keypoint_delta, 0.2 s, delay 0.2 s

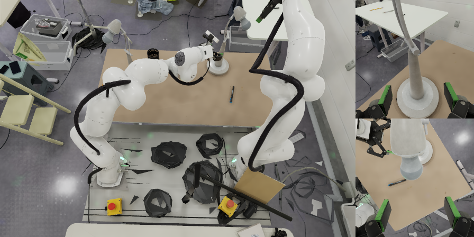R 429 676 897, -30 95 10, 53 8 84, 82. L 254 909 904, 68 42 60, 66 -1 -75, 82. Camera 1123, 1 90 43, 100 -2 0

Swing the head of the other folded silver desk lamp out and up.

R503499497499500500499501500 L495498499497499505503498498
